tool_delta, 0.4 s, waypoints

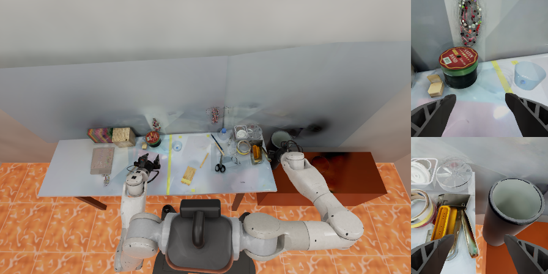R 372 1122 543, -5 76 64, 100 0 8, 60. L -340 1158 544, 14 48 86, 99 -1 -16, 59. Camera 1263, -2 87 50, 100 2 0

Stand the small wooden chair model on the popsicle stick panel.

R500500500500500500501 L489412569501479500484
